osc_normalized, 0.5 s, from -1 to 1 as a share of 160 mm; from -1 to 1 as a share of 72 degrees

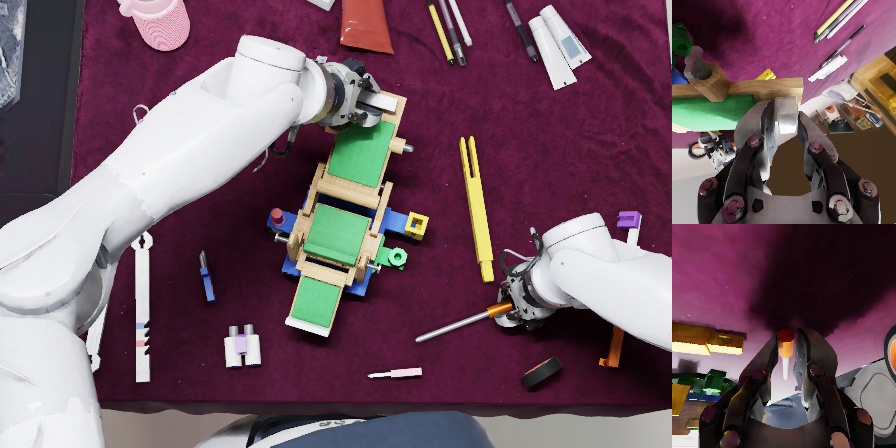R 321 -225 16, -8 21 -98, -93 -38 -1, 14. L 574 -16 188, 28 -52 -81, 85 -25 46, 19. Camera 118 21 1326, 24 0 -97, 2 -100 0

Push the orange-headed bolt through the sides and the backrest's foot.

[0.274, 0.072, 0.364, 0.016, 0.010, -0.306, 1.00, 0.000, 0.000, 0.000, 0.000, 0.000, 0.000, 1.00]
